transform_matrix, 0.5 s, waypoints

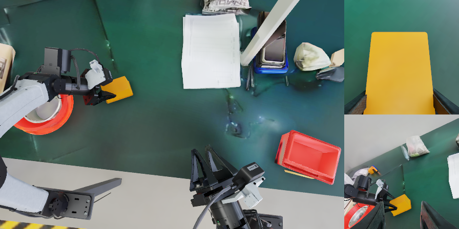R 198 -101 306, 89 45 -8, 35 -78 -53, 36. L 396 205 52, 26 -62 -74, -89 -46 8, 53. Camera 176 -39 750, 21 2 -98, 11 -99 0
right matrix: 0.299 0.346 0.889 0.198 -0.440 -0.777 0.451 -0.101 0.847 -0.526 -0.080 0.306; gripper: 0.036
left matrix: 0.387 -0.885 0.258 0.396 -0.633 -0.458 -0.624 0.205 0.671 0.078 -0.738 0.052; gripper: 0.053

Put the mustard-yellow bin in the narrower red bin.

right matrix: 0.300 0.346 0.889 0.198 -0.443 -0.775 0.451 -0.102 0.845 -0.529 -0.080 0.306; gripper: 0.037
left matrix: 0.586 -0.780 0.219 0.383 -0.424 -0.525 -0.738 0.143 0.690 0.339 -0.639 0.142; gripper: 0.013
